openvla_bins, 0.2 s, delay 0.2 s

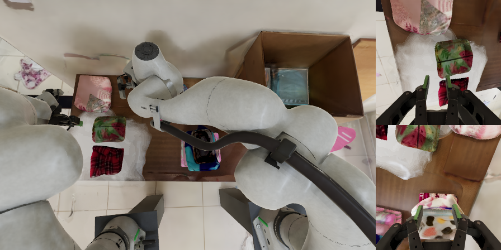R -176 -125 865, -18 25 95, -27 -94 19, 66. L -495 -5 851, 20 17 96, 98 -5 -20, 39. Camera 1016, 4 -21 -98

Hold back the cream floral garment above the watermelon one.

128 128 128 128 128 128 185 128 128 128 128 129 128 111
